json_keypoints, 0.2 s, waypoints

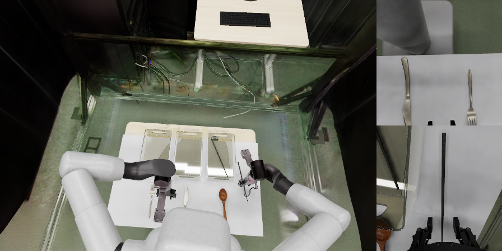R 367 -271 42, 1 0 -100, 21 -98 0, 35. L 250 130 134, -17 0 -99, -2 100 0, 31. Camera 46 20 1292, 46 3 -89, 9 -100 1
{"right": {"points": [365.6, -270.9, 161.8, 360.8, -243.5, 41.9, 372.7, -297.5, 41.8]}, "left": {"points": [269.4, 130.1, 251.9, 249.0, 155.3, 133.5, 250.1, 104.5, 133.5]}}

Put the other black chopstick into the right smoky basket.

{"right": {"points": [362.2, -271.6, 141.2, 355.9, -244.8, 21.2, 367.8, -298.4, 21.2]}, "left": {"points": [269.6, 130.3, 251.7, 249.1, 155.8, 133.4, 250.1, 103.9, 133.4]}}
